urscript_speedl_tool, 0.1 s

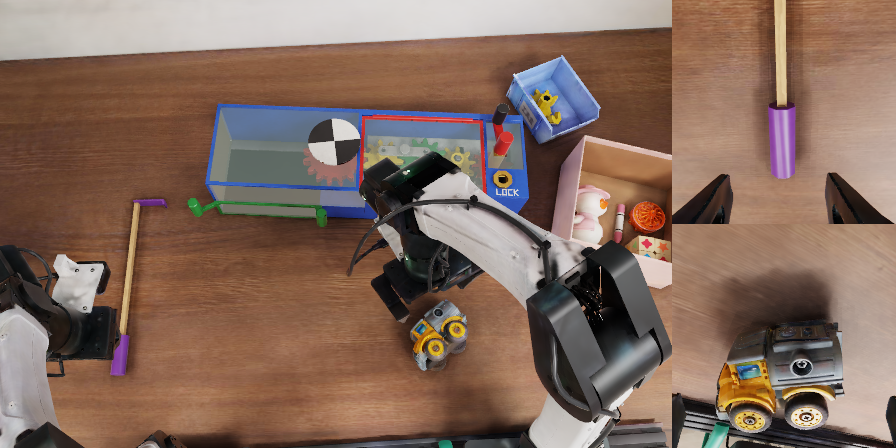R 125 793 201, 16 95 -28, 87 0 49, 99. L -350 796 145, 0 99 10, 100 -1 2, 45. Camera 885, -1 93 37, 100 1 0

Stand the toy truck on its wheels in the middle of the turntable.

speedl(in_tool([0.002, 0.002, 0.004, 0.00, 0.00, 0.00]), a=5) # right
rq_move(0) # right
speedl(in_tool([0.000, 0.000, 0.000, 0.00, 0.00, 0.00]), a=5) # left
rq_move(137) # left
